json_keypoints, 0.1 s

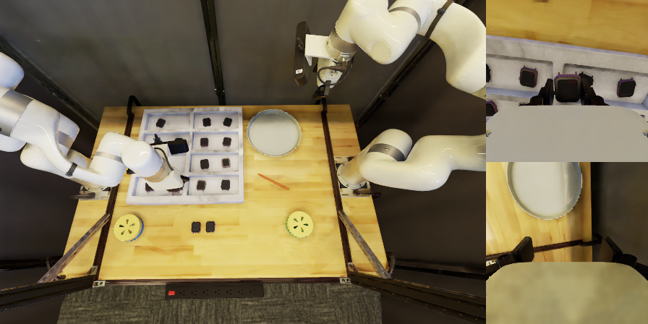R 217 -324 323, 18 1 -98, 98 -11 18, 89. L -68 179 113, -1 -2 -100, -12 99 -2, 38. Camera -284 -73 886, 37 0 -93, -1 -100 0
{"right": {"points": [195.1, -325.8, 440.8, 163.6, -318.2, 313.0, 270.0, -330.6, 332.4]}, "left": {"points": [-66.7, 181.4, 233.0, -71.2, 208.0, 112.6, -64.0, 150.8, 113.5]}}

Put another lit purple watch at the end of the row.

{"left": {"points": [-146.1, 169.4, 196.2, -147.4, 192.8, 76.2, -144.8, 146.1, 76.2]}}
